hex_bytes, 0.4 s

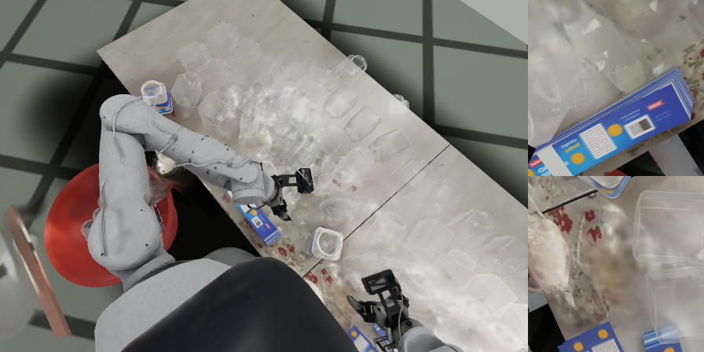R 284 771 -51, -18 81 55, 95 0 31, 120. L 69 813 210, 45 89 5, 13 -1 -99, 119. Camera 997, 0 94 34, 100 0 0

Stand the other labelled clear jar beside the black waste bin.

5019515BC7C27F8846000B4DC089DD686804AE9009
